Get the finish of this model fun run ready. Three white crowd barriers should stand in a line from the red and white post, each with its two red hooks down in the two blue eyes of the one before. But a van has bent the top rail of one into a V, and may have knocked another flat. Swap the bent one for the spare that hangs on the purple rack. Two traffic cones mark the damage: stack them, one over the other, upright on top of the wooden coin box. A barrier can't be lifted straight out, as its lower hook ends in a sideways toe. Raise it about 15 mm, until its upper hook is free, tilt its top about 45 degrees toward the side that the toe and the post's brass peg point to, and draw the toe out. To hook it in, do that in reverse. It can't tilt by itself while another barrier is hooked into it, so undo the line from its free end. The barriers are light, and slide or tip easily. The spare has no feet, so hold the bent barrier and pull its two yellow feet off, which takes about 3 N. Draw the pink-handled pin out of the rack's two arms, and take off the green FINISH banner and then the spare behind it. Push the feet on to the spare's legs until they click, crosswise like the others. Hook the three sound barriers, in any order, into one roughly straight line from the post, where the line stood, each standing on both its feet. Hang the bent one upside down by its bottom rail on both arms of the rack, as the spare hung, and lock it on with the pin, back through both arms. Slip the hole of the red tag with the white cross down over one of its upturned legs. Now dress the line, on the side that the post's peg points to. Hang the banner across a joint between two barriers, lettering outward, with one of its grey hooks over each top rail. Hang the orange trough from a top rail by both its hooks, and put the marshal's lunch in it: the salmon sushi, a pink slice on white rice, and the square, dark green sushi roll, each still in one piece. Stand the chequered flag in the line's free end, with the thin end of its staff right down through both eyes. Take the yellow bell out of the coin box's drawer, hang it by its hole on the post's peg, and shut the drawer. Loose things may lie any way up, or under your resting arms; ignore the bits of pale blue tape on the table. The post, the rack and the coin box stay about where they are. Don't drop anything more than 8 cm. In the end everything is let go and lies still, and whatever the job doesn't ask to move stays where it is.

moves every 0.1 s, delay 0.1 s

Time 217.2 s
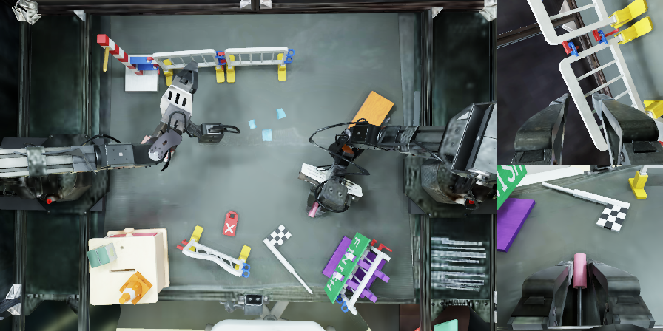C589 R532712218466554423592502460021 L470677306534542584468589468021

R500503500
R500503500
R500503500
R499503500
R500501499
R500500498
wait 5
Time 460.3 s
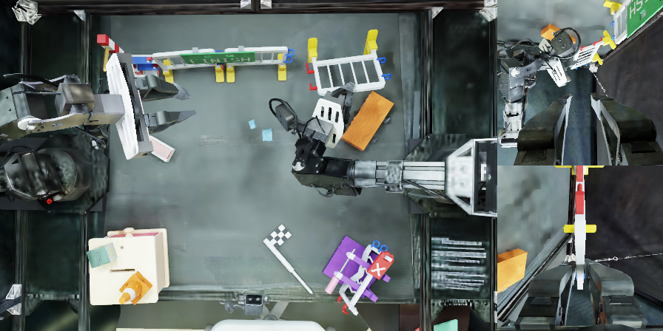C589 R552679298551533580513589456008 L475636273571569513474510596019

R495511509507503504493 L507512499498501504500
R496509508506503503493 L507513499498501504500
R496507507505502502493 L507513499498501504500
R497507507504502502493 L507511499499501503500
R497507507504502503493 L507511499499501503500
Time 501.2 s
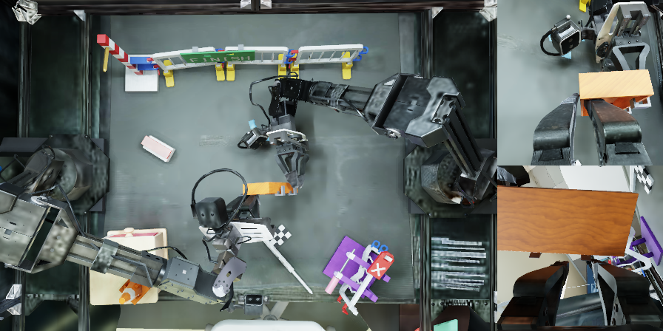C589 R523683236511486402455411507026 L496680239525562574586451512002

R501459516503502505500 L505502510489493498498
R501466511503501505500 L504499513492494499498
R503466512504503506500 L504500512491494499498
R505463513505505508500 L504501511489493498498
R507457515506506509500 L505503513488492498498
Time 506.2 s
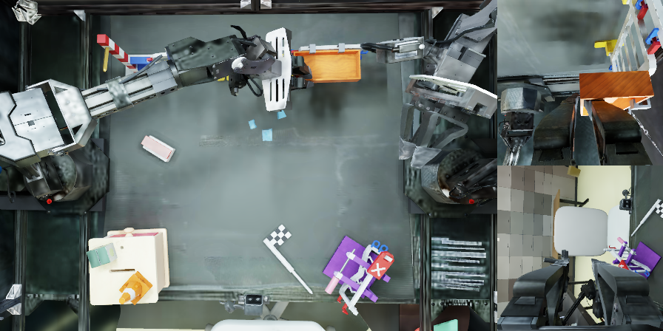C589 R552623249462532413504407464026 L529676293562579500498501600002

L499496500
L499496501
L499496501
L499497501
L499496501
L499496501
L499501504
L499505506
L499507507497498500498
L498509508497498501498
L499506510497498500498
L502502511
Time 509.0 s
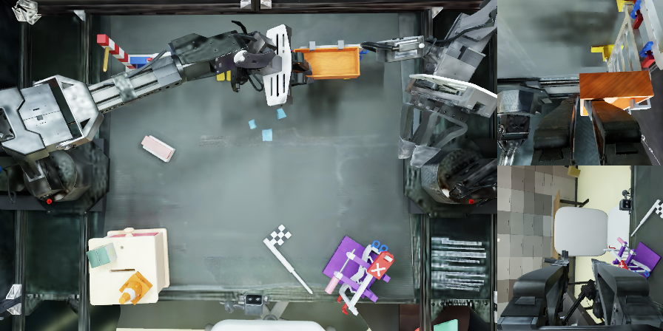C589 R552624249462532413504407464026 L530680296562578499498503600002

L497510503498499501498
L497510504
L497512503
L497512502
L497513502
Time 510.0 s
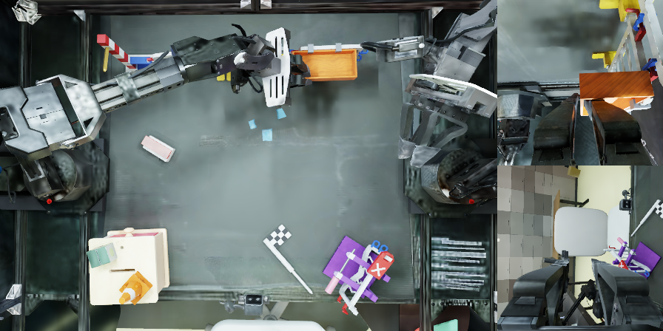C589 R552624249462532413504407464026 L530683296562578498498504600002

hold
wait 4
L500499500499500499515
L500499501500500499515
L500500501500500499511
L500499501
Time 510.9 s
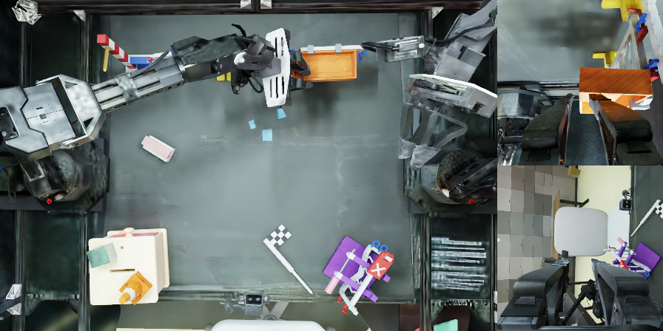C589 R552624249462532413504407464026 L530683296563578498497505600015

hold
L499501501
hold
L488489503
L477479502
L471460501500499500538
L470451499500499500538
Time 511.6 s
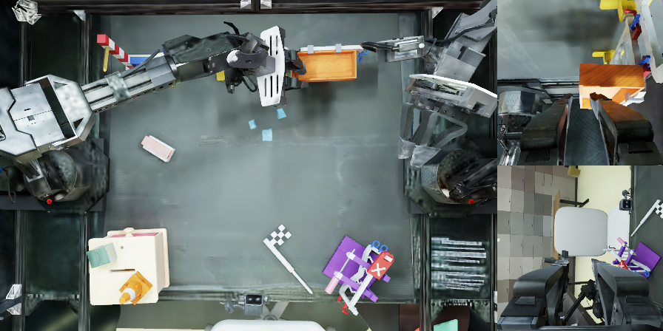C589 R552624249462532413504407464026 L525677296563578498497505600030

L470445495500500500523
L470442492501500499505
L462449492501500501500
L454460493501501503500
L453475497501502505500
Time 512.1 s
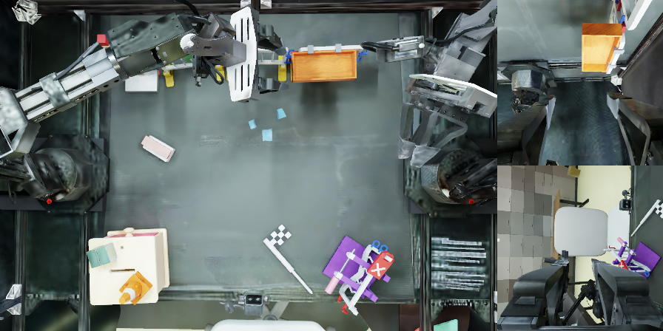C589 R552624249462532413504407464026 L512655293563577498498504600053

L455485502501502505500
L458492502501502505500
L457498502502503506500
L457503503502504506500
L456506503502504506500
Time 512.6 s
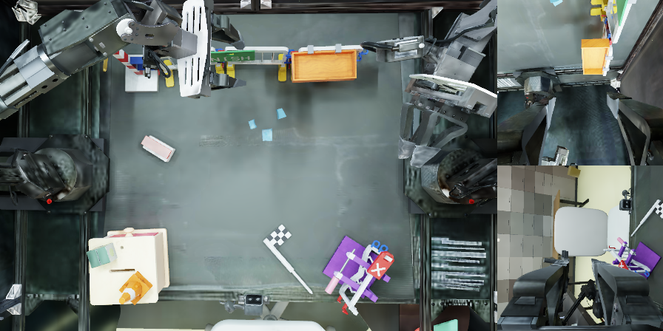C589 R552624249462532413504407464026 L493647293559581498502501600053

L471508504501502505500
L472508500500503504500
L467512498500505505500
L459512499500505506500
L472511500499503505500
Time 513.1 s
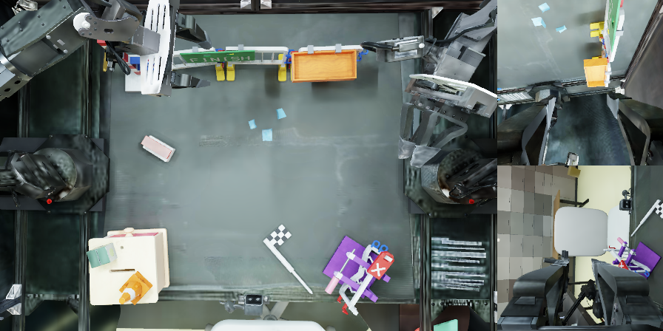C589 R552624249462532413504407464026 L477648293554584497509498600053

L472511497499503504500
L468514493499505505500
L461515493499505506500
L473513496499503504500
L474514493498504504500
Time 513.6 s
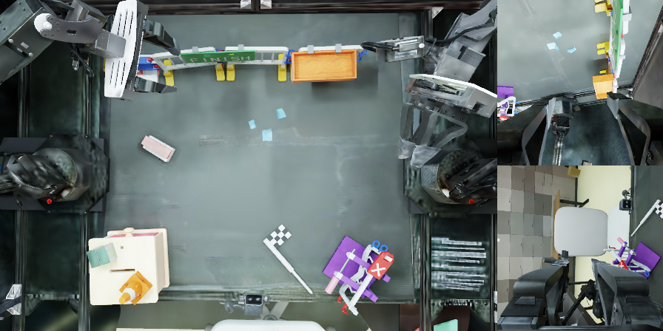C589 R552624249462532413504407464026 L463650291549587495515497599053

L469516489498505504500
L463517487498506505500
L474514492498504504500
L475515490497504504500
L472518486497505504500
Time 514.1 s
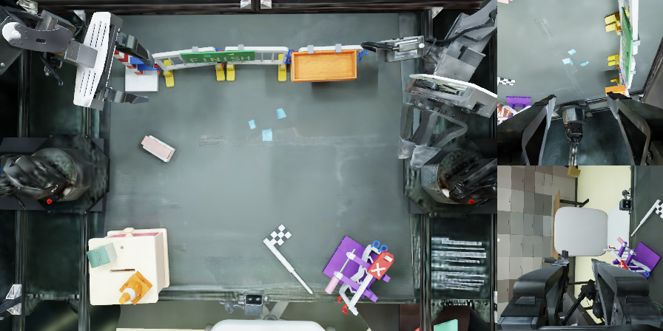C589 R552624249462532413504407464026 L450652287546588492523497597053

L465519483497506504500
L476515489497504503500
L477516486496504503500
L474519481496506503500
L469520478496507503500
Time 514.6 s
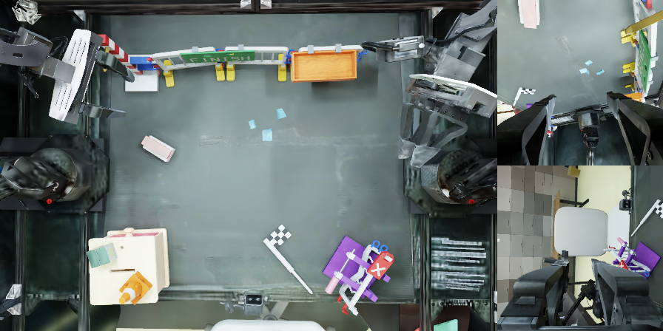C589 R552624249462532413504407464026 L438656280544589488530498595053

L479516486496504503500
L480517484495504502500
L477520478495506502500
L473522474495507502500
L482517482495504502500
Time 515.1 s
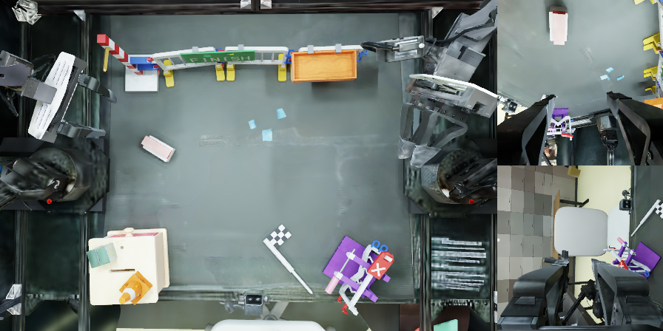C589 R552624249462532413504407464026 L427661272542589483539499592053

L488523482495505501500
L489531479494507499500
L489535477494508498500
L499537486494506499500
L510540494494504499500
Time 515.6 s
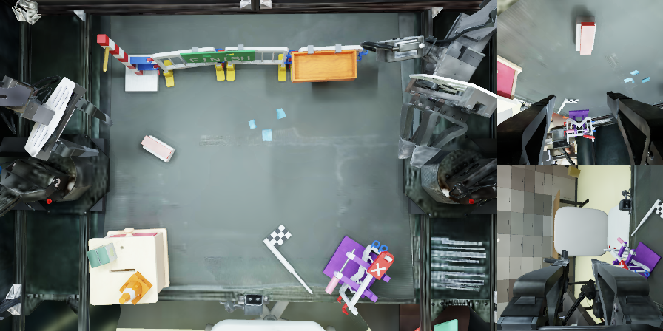C589 R552624249462532413504407464026 L421671263542588476548500588053

L516543497493504499500
L512533497494503501500
L511533498495501502500
L513536499496500503500
L514538499496501503500
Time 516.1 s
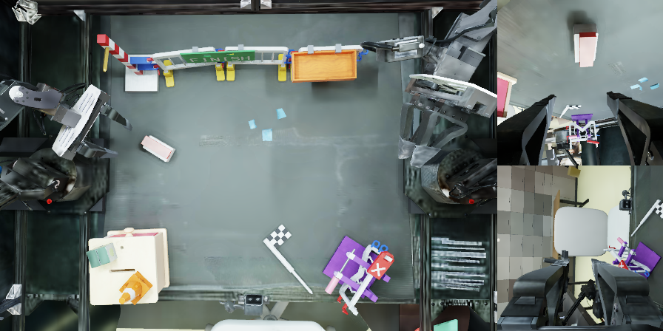C589 R552624249462532413504407464026 L426684263544586473551501586053

L510532497496501503500
L506528496497500503500
L503526495497500504500
L502524494497501504500
L501521494497501504500
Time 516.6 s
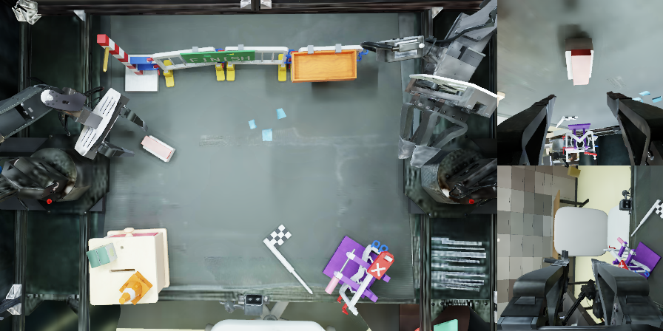C589 R552624249462532413504407464026 L431694264542587474550502586053

L499519494497501504500
L499517494497501504500
L499517493497501503500
L499513494497501503500
L497510494497501503500
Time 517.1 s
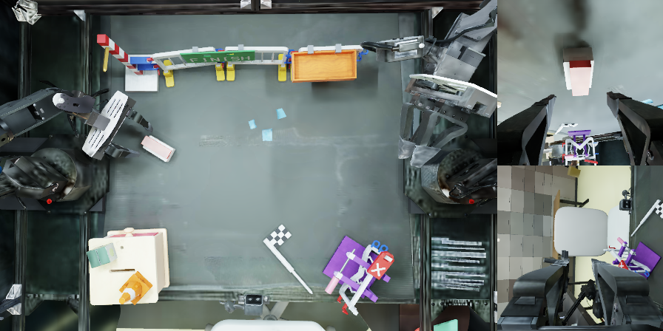C589 R552624249462532413504407464026 L432699264541587474550502586053

L496508493496501503500
L497506496497500502500
L499504499498500501500
L499504498
L498504498
L498505498
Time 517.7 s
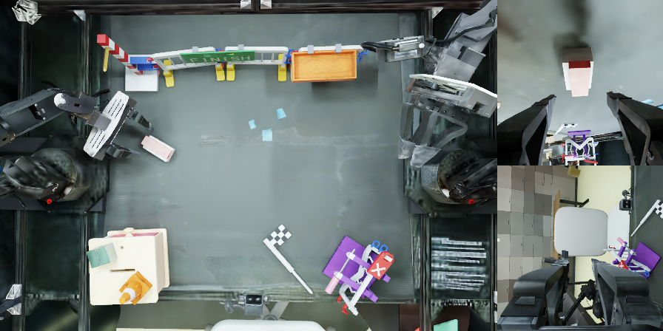C589 R552624249462532413504407464026 L432699264541587474550501586053

L498505498
L498505498
L498505498
L498505498
L498505498
L498504498
L499503498
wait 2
L503511495
L507521491498500502500
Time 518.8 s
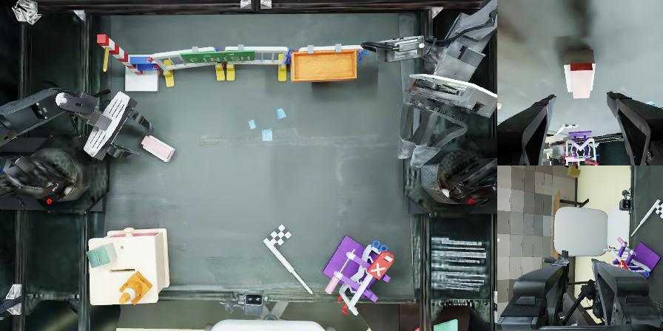C589 R552624249462532413504407464026 L432700264541587473550503586053

L509524489
L508523489
L506519491
L505516492
L502510494
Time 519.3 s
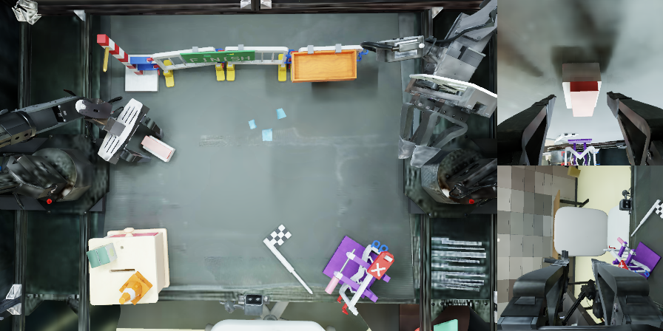C589 R552624249462532413504407464026 L436708262540588472550505586053

L499505495
L499501497500501500460
L501498499501501499460
L502482501501500499460
L504466504502500499464
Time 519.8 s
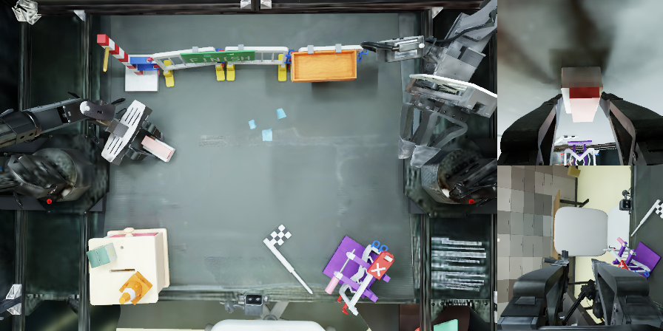C589 R552624249462532413504407464026 L437709261540588473550505587036

L506450508501500498464
L507442511501501498464
L503437514501499499490
L499436517502498501490
L506440523503496503490
